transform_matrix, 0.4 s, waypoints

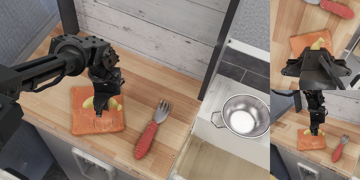R 267 15 58, 0 0 -100, -92 -39 0, 19. Camera 26 -184 604, 45 25 -86, 48 -88 0
matrix: 0.385 -0.923 0.004 0.267 -0.923 -0.385 -0.004 0.015 0.005 -0.002 -1.000 0.058; gripper: 0.019

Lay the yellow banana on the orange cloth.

matrix: 0.395 -0.919 -0.001 0.264 -0.919 -0.395 0.004 0.035 -0.004 0.000 -1.000 0.024; gripper: 0.033
